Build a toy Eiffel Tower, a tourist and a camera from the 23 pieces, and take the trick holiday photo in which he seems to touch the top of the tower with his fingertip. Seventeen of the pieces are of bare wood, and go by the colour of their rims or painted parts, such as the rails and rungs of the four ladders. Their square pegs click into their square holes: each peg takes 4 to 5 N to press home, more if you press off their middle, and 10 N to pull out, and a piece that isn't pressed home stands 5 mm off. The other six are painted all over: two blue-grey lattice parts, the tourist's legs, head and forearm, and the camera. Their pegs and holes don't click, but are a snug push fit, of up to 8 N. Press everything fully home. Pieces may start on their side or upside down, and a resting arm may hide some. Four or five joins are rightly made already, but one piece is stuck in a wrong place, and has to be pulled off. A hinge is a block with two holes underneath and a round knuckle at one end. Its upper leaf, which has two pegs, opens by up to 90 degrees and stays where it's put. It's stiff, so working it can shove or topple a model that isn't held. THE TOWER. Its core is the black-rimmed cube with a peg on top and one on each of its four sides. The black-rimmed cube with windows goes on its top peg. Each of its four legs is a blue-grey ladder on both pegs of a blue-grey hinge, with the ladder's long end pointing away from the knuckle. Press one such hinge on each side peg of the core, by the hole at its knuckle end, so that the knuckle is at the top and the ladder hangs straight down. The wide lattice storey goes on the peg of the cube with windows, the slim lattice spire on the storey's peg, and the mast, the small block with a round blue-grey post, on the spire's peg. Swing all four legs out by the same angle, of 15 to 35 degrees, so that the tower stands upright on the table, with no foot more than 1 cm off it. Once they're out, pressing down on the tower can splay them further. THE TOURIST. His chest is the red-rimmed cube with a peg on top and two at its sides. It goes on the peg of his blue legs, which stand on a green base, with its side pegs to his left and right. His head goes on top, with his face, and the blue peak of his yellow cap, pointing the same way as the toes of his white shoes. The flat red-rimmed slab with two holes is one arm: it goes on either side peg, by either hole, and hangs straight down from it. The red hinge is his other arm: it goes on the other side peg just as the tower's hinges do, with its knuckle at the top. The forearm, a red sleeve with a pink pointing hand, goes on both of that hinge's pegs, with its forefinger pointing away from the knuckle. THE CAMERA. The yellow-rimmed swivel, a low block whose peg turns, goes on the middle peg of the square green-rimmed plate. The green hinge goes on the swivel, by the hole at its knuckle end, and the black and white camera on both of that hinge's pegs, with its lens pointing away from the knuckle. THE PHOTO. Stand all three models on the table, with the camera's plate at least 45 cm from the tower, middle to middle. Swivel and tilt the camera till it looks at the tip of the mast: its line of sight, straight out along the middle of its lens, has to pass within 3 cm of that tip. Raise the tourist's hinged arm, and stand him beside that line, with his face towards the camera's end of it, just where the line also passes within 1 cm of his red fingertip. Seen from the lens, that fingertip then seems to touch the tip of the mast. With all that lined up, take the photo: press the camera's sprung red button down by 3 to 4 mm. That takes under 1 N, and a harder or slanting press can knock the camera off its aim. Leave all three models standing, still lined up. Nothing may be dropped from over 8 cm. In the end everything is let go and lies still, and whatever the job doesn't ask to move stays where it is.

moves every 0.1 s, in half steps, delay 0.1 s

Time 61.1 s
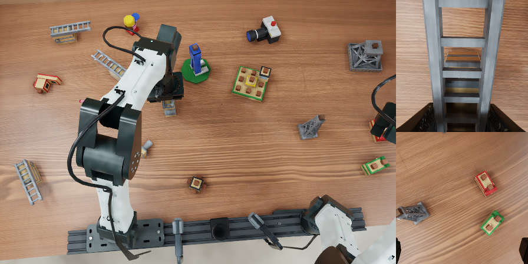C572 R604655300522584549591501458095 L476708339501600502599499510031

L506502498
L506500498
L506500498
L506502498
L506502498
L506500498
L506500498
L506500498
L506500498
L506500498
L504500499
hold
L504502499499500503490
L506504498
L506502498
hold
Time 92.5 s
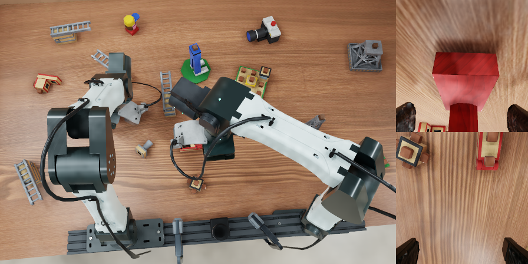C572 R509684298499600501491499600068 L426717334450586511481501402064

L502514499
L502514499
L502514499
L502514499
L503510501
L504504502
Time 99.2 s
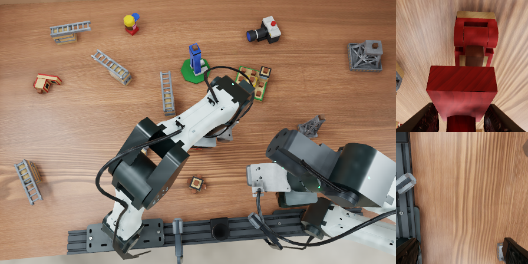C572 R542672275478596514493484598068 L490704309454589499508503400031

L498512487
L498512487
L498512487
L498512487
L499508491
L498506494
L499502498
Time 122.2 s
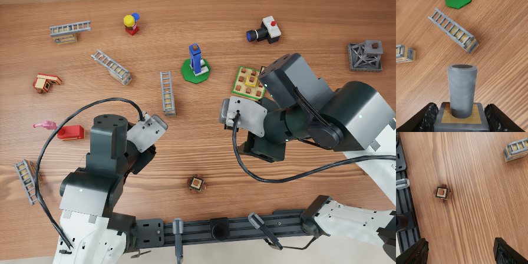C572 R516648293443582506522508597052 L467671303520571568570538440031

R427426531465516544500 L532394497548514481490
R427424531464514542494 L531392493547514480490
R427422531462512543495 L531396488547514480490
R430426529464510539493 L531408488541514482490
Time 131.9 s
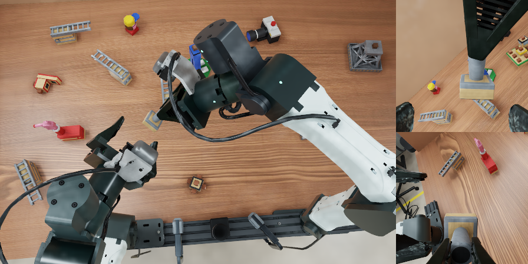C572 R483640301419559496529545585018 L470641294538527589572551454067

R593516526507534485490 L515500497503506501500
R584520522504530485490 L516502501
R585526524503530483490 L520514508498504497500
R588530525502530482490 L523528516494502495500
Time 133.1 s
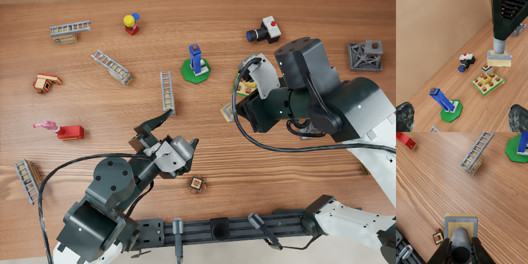C572 R522652309444577529572529563018 L494649300563520575563543435067

R596530516501526477490 L571562519483520493500
R592530514500524478490 L572560513483522493500
R592530514500522478490 L576562511481524494500
R592530514498522477490 L576562508481526494500
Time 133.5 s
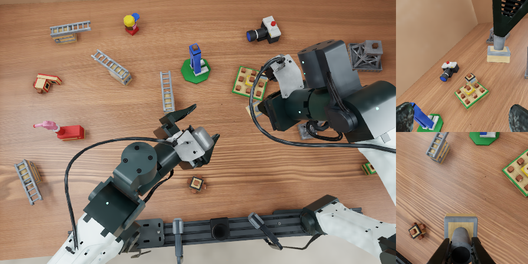C572 R536656312456582535583522551018 L506655304571519567558536427067

R591530512498522477490 L576562508481526494500
R593530511496522476490 L575564506481528494500
R595530507494520477490 L576566504479528495500
R592528507494520477490 L574564502479528495500
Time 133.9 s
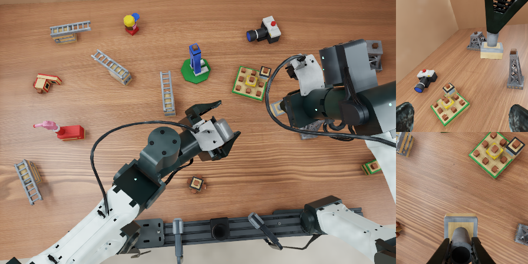C572 R550661315469587538591515539018 L519663309580520556550529418067

R592530507492518478490 L574558502479530495500
R591532505491518477490 L577552505481530494500
R590534503490518478490 L579538506484530491500
R587536503485516479490 L582528506486530490500
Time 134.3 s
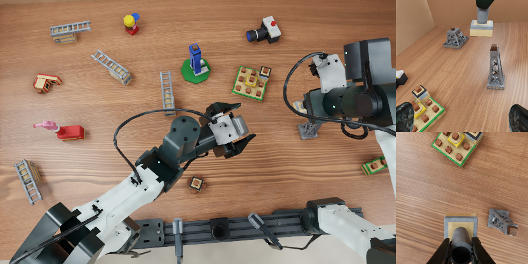C572 R563664316482590539596508527018 L530674311588522543539520410067

R587538503484516480490 L583530508485530493500
R583536504485514481490 L581532507485528493500
R560542499489508484490 L579532509485528493500
R538546495492504488490 L572530506485526493500
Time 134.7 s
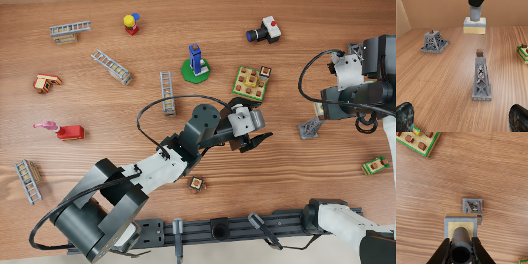C572 R575669318493594534599501517018 L542680314593521529527512404067

R523544494493502493490 L565526506488524494500
R518532495494502495490 L550518499491520494500
R514522495 L543514499492518496500
R514518495 L539512500493516497500
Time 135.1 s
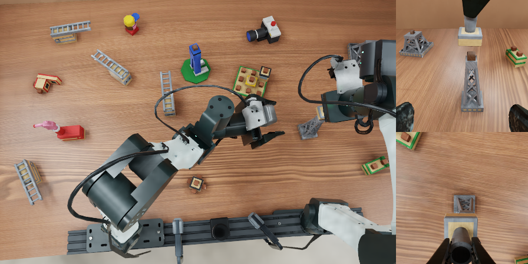C572 R577675318495595532599500517018 L550684316596520519518506402067

R513518494 L537510501493514497500
R511514495 L532510500496512498500
R511512495 L528510498496510498500
R511508495 L523508498496508498500
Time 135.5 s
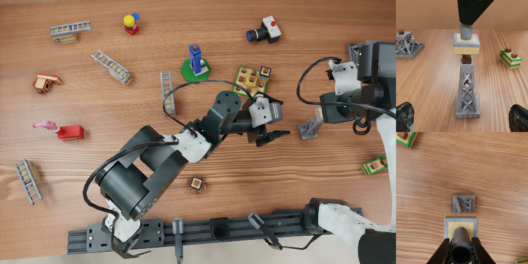C572 R577677318495595532599500517018 L554686316597520514513504401067

R510506493 L522506500496508498500
R510504493 L523508501496508498500
R511504495 L524508503496508498500
R511504495 L519508499497506499500
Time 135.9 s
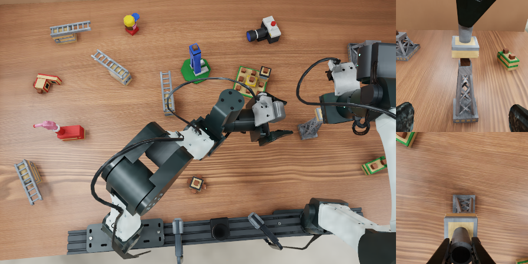C572 R577677318495595531599500517018 L557687317598519511510502401067

R511502495 L515504497
R511502495 L512502496
R511502495 L510502498
R511502495 L510504498
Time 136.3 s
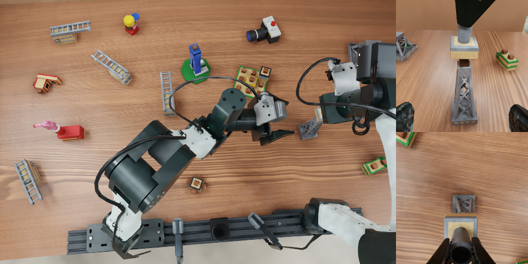C572 R577677318495595531599500517018 L557687317598519510510502400067

R511502495 L510504498
R511502495 L509504499
R511502495 L510504500
R508502494 L510504500
R505500497 L510504500
L509504499
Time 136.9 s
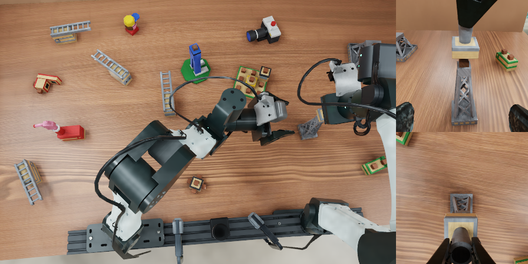C572 R578678318496595531599499516018 L557687317598519510509502400067

L509504499
L506504498
L506504498
L506504498
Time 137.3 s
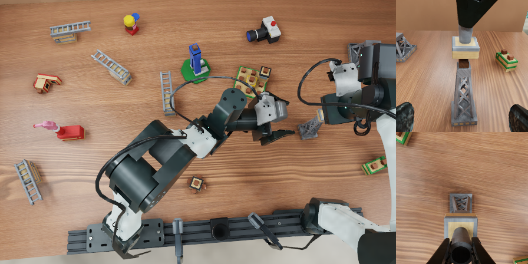C572 R578677318496595531599499517018 L558687317598519509509502400067

L506504498
L504502499
hold
hold
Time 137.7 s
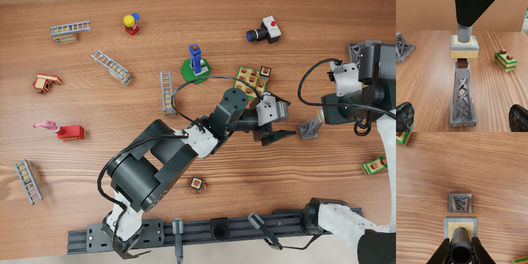C572 R578677317496595531599499516018 L558687317598519509508502400067

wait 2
R500504500
R501506502
R499508503497500502490
R499508506
R499506506
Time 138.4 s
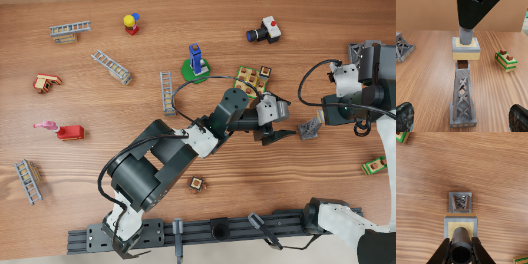C572 R579678317496595531599499516018 L559688317598519509508502400067

R497506507
R497506507
R497506507
R497506507
R497506507
R498504504
R498502504
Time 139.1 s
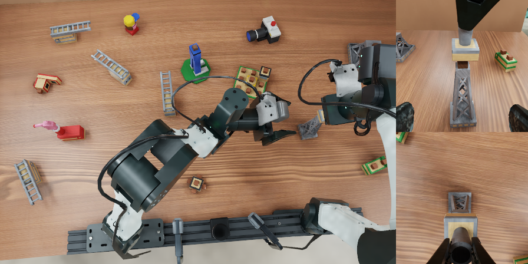C572 R579679317496595530599499516018 L559688317598519509508502400067

hold
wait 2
R498502504
hold
hold
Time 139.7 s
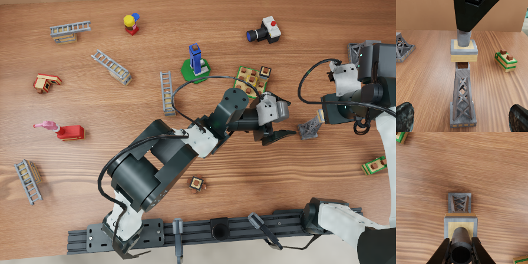C572 R579679318496595530599499516018 L559688317598519509508502400067

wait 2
R497504499498500501490
R498506501496500501490
R497510502
R496510501496498501490
R496508501496498501490
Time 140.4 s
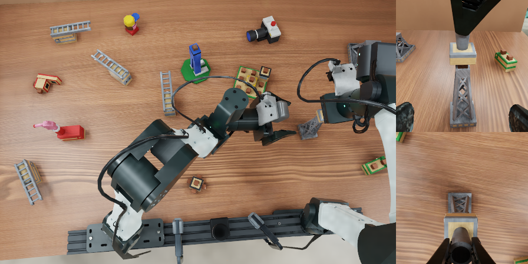C572 R579680318496596528599499516018 L559688317598519509508502400067

R497510499494498502490
R497506499
R499502498497498499490
R498496497
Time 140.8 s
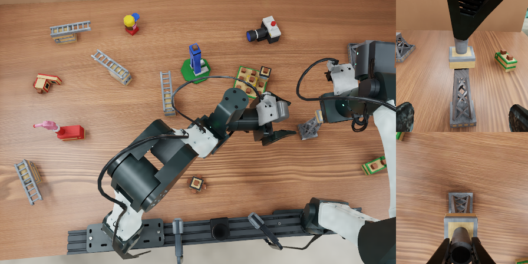C572 R579681319496596526599500516018 L559688317598519509508502400067

R498496497
R499496498
R499496498
R498496497
R498496497
R499496498
R498496497
R499496498
R499496498
R498496497
R498496497
R498496497
R500510490494500499490
R500524483489500498490
R500532476484498499490
R501536470482498498490
R500538466477498499490
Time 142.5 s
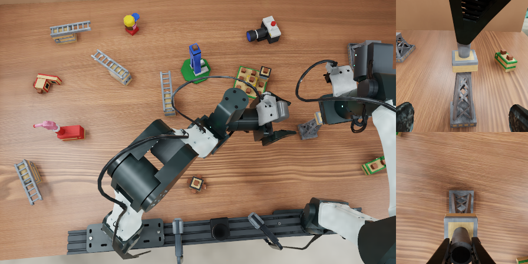C572 R578683318495597525599500517018 L559688317598519509508502400067

R499546457473498499490
R499544460474498498490
R499544460474500498490
R498528477486500500490
R498514494496500501490
R498506501500500500490
R498500504503500501490
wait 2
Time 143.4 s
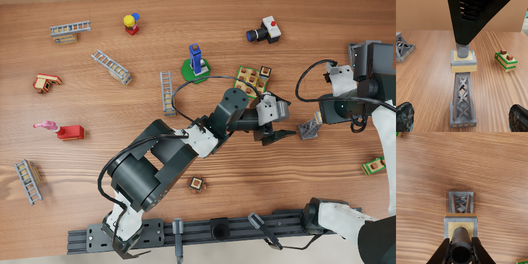C572 R578683318495597525599500517018 L559688317598519509508502400067

hold
hold
R500500500502500499538
R500500500502500499538
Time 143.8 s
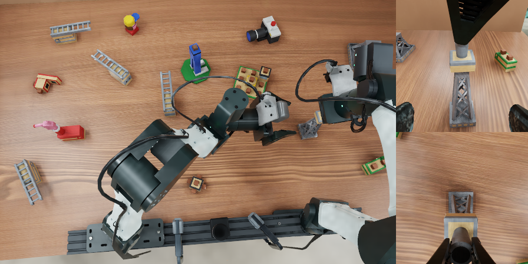C572 R579683319496597526599500517032 L559688317598519509508502400067

R499500498500500500522
hold
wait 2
R503480493 L486498497
R505464487498502501500 L473494492
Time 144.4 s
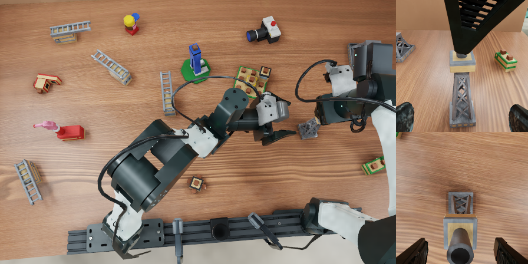C572 R578683318495597525599500517054 L559688317598519509508502400067

R502442492498498501500 L456490479500498500500
R499422506503494501500 L440482466
R495436535505482497500 L428462462
R491458557504472492500 L421452460507498495500
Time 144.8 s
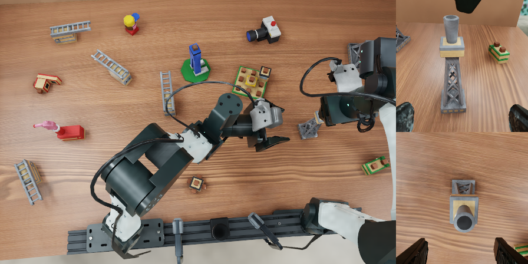C572 R578674316495597522598501519054 L552688312597521508508499400067

R489478551502472492500 L436462467506500498500
R486486551499468491500 L436468464
R484488557499464491500 L430474459
R484492555500468493500 L437478461
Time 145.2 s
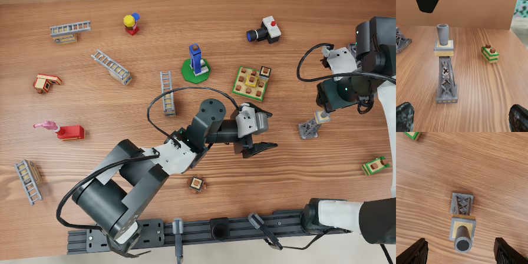C572 R576673325494598520594499534054 L542683306597521508509499400067

R479500558497464492500 L438474460508500497500
R473502567496460491500 L434478458
R466508577495452489500 L437482461
R463518577495450489500 L448482468506500498500
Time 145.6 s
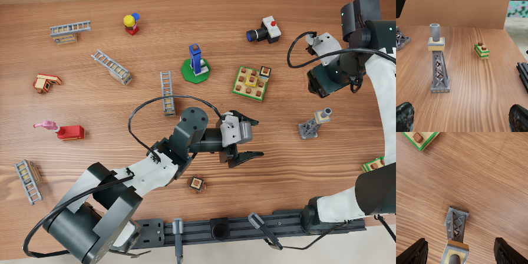C572 R571675335494599515586498552054 L533679300598520509509499400067

R476510550497464492500 L465492478
R475512549497464492505 L478498486
R468514556497462492505 L488500494
R473514548500468493500 L489502495
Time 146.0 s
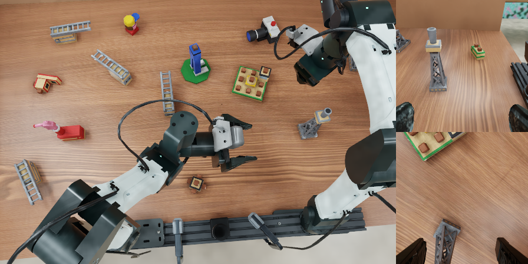C572 R566678344494599511574497568059 L531678298598520508509500400067

R468528544495466493500 L489500495
R465526551497462492500 L489500495
R469522546498466494500 L489500495
R465534541495464493500 L489500495
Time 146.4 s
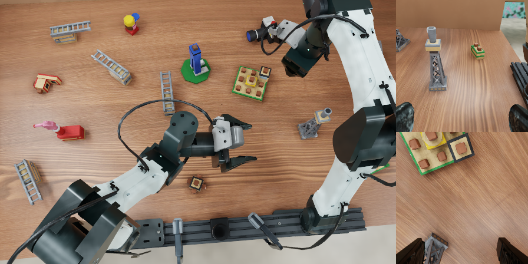C572 R560684351495600507561497579059 L531678298598520508509500400067

R462536543495462493500 L489500495
R467530540497468495500 L489500495
R467536533495468493500 L492502498
R470532530497470495500 L494502499
